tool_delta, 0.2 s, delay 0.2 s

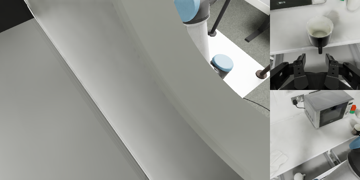R -143 917 895, -52 77 -36, -50 7 86, 45. Camera 1037, 0 89 46, 100 0 0

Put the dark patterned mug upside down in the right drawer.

R496515506496508491501
